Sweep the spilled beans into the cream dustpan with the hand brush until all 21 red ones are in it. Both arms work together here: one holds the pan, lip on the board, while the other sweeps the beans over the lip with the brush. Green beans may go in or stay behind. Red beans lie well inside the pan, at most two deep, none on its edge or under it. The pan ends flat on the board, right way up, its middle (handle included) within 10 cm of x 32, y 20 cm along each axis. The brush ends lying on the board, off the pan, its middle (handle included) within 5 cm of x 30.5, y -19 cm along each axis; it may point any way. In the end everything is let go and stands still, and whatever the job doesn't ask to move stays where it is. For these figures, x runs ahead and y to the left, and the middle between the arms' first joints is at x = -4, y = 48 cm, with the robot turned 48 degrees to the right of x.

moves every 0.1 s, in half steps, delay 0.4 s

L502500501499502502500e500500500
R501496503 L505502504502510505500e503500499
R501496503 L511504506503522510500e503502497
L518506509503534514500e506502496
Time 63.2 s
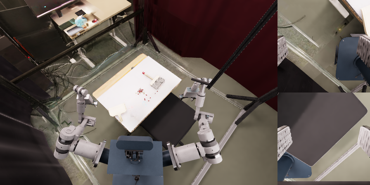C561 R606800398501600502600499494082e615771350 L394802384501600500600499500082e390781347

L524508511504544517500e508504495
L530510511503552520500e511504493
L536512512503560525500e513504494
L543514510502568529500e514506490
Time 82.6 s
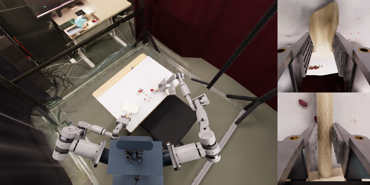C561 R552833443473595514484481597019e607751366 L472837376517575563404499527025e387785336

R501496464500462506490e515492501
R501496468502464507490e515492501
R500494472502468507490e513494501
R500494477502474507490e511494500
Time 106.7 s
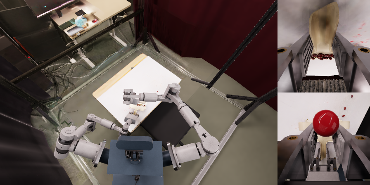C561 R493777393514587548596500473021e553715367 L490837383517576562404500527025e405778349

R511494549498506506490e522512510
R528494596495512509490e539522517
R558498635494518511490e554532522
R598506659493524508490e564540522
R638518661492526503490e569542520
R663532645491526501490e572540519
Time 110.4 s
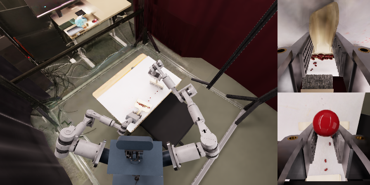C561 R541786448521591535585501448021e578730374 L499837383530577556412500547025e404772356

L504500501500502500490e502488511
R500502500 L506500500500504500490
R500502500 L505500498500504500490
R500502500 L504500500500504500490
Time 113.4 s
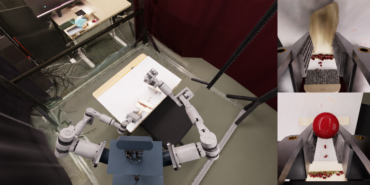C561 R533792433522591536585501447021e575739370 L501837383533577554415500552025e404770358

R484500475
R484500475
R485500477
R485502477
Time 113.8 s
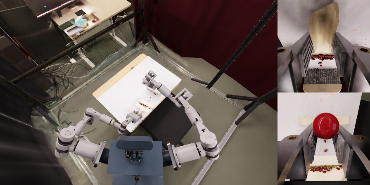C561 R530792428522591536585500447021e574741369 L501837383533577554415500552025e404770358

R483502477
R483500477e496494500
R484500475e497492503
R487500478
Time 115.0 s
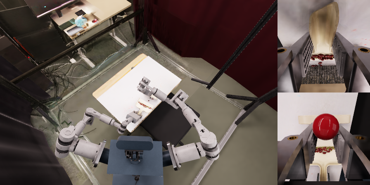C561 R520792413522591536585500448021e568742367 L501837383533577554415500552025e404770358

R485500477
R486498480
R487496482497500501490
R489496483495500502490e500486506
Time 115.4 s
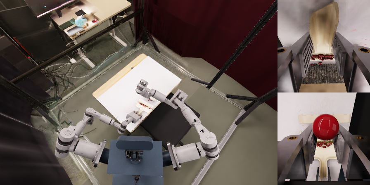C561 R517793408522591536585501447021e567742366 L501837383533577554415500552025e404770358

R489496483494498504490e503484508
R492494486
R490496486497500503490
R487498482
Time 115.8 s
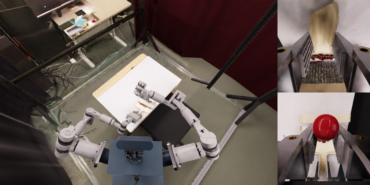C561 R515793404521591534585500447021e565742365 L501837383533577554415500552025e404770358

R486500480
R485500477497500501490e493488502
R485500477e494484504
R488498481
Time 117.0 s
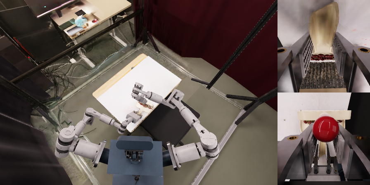C561 R509790393519594530585500447021e561737366 L501837383533578554415500552025e404770358

R492478488
R493474491e493470506
R496472494e499466508
R499474502
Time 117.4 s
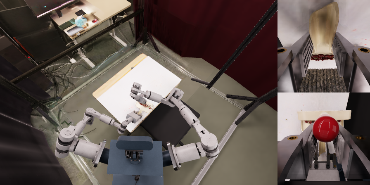C561 R508785391520593531585499447021e559733367 L501837383533578554415500552025e404770358

R499482502
R498490499
hold
hold
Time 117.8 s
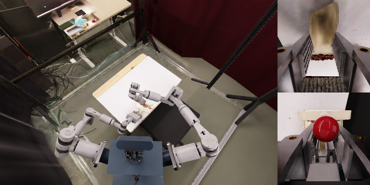C561 R506780390520592533586500448020e557728367 L501837383533578554415500552025e404770358

hold
hold
R499500502501502503490e500502500
R494500504498504506490e502506501
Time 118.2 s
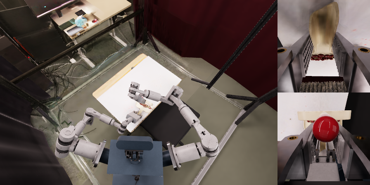C561 R506778390520592533585500448020e557727367 L501837383533578554415500552025e404770358

R486502508494506511490e504508500
R480500514489510517490e508512501
R478500519485512522490e510518502
R477498528484516526490e513522501
R478498536482520530490e516524502
R479496545481522533490e518526503
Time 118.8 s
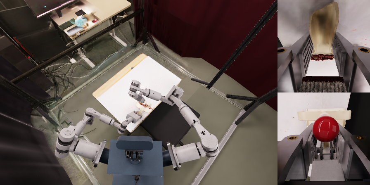C561 R504777391516594530584503445020e557728367 L501837383533578554415500552025e404770358

R486496554480524537490e521528501
R493496564481528540490e525532501
R504498574481532540490e525532501
R516500583480534542490e525532501
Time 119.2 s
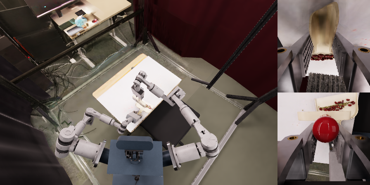C561 R498777397499599517575512435020e560732367 L501837383533578554415500552025e404770358

R530504590480536542490e528532500
R546512594481538540490e530532501
R560518595483538539490e532532499
R573524596486540537490e535534498
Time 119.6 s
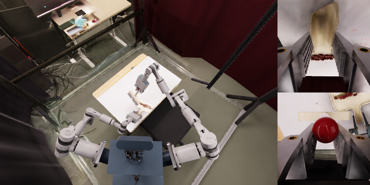C561 R497775412472596505555521419021e565738368 L501837383533578554415500552025e404770358

R585532592487542536490e536532496
R596538586485542533490e536532496
R603544578486542531490e536528496
R607548568489540528490e534530494
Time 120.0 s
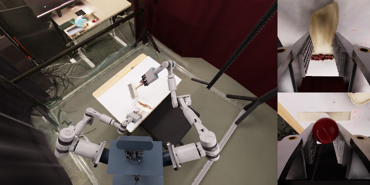C561 R507778432446584505524521405021e571744368 L501837383533578554415500552025e404770358

R608552558491538524490e533528493
R606552549491536522490e531526492
R598550539493532519490e531522492
R589546530494530517490e526520493
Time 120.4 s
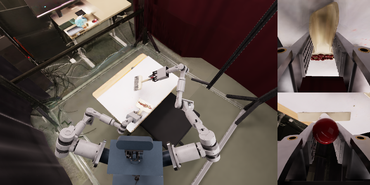C561 R527786449431570517490514401021e578750367 L501837383533578554415500552025e404770358

R578540521495526513490e522518493
R563534513496520509490e519514494
R548526510497514507490e516508497
R528516504496508505490e511502500
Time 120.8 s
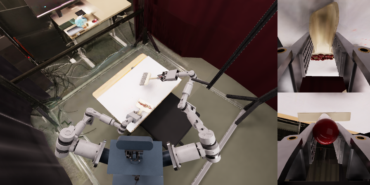C561 R548797459427560531465505407021e584755365 L501837383533578554415500552025e404770358

R512506502e504500500
R506500502
hold
hold
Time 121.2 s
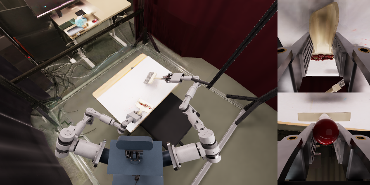C561 R559804462427557539453500412021e588758364 L501837383533578554415500552025e404770358

hold
hold
R503508499 L494500504
R503516497 L490500509
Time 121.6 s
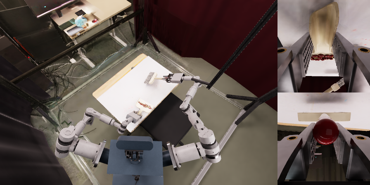C561 R560804462427557539452499412021e588758364 L501837383533578554415500552025e404770358

R506522496499500497490 L484500515
R508526497e527522487 L480500518499500502490
R508526497499500497490e532526482 L484500515
R511532493 L489500511
R508530497499500497490 L494500504
R508528497
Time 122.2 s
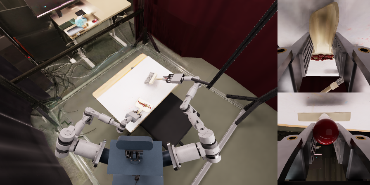C561 R560806462427557539452499412021e589759364 L499837385533578554415500553025e402769359

R508528495499502497490e517514489
R508528495498500495490e519514490
R509532493
R508530497
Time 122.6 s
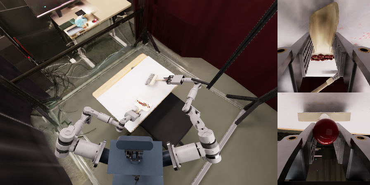C561 R562811461428558539452500412021e594762362 L497837386533578554415500552025e400768360

R506530496499500497490
R507528494
R508528495499500497490
R508530495
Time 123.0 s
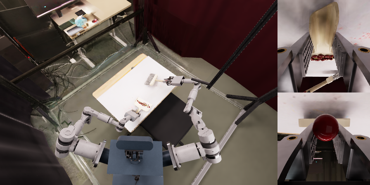C561 R564817461430559539452500412021e597764361 L497837387532578554415500552025e399768360

R508528497497500497490
R506528496
R506526496
R508528495499502497490
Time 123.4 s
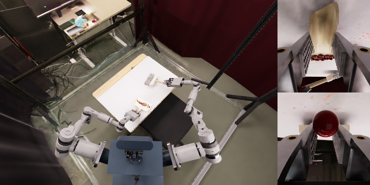C561 R565823460430561538452500412021e598764360 L497837387532578554415500552025e399768360

R508528495
R506530496499500497490
R505526498
R503522497
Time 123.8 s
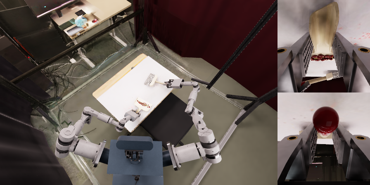C561 R566828459431562538452500412021e599764360 L497837387532578554415500552025e399768360

R503520499
R501520498
R501514498
R500508500
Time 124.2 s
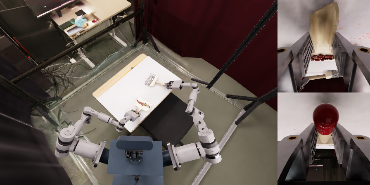C561 R567834459432563538451500413021e600764360 L497837387532578554415500552025e399768360

R500502500498500499525 L500500500498500499526
R500500500498500499525 L500500500498500499526
R503502499501500498523 L499500502500500500524
R500500500500500500507 L502500501500500500508
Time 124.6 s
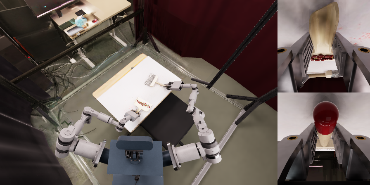C561 R567837459432563538451500413021e602763361 L497837387532578554415500552025e399768360

R502500501
hold
hold
hold
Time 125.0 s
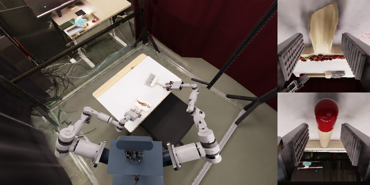C561 R568838458433564537451500413044e602763361 L497837387532578553415500552049e399768360

hold
R500496500 L500494500
R500490500 L500490500
R500482500 L500482500
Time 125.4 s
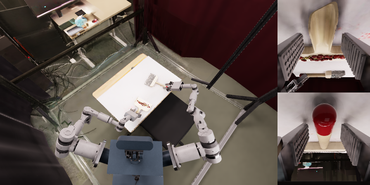C561 R568838458433564537451499413044e602763361 L497837387532578553415500552049e399768360

R500476500 L500474500
R500474500501500498508 L500472500500500500507
R500474500501500498508 L500472500500500500507
R500474500500500500519 L502472501500502500516
R500472500500500500515 L502470501500502500513
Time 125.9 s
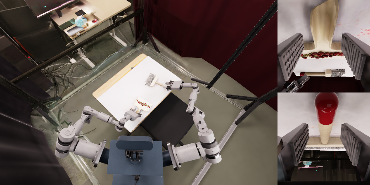C561 R568835459433564537451500413044e601763361 L497834387532578553415500552049e399767361

R500472500500500500522 L500470500500500500520
R500474500502500501515 L502470501500500500514
R500476500502500501515 L502476501500500500513
R500480500500500500508 L502478501500500500507e503504497
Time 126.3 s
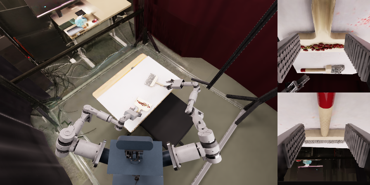C561 R568829459433564537451500413057e599765360 L497829387532578553415500552060e400765363

R500490500500500500505 L500488500500500500505e500508494
hold
hold
hold
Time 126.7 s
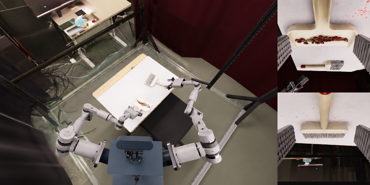C561 R568824458433564537451500413076e598766359 L497823387532578553415499552077e401763364

hold
hold
hold
hold
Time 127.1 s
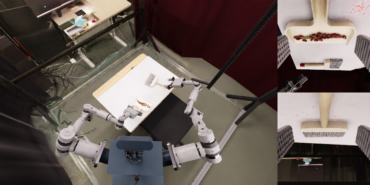C561 R568823458433564538451500413078e598766359 L497822388532578553415499552078e400763364

hold
hold
hold
hold
